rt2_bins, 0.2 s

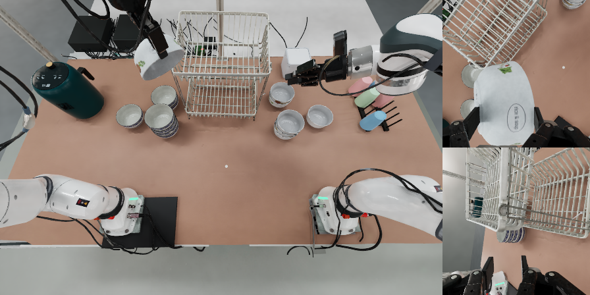R 410 -232 422, 18 85 -50, 14 -53 -84, 40. L 335 184 630, 15 -2 -99, -80 -59 -11, 73. Camera -55 18 936, 36 1 -93, -1 -100 -2

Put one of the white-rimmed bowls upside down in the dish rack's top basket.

0 136 120 119 120 130 126 141 136 126 124 134 124 120 163
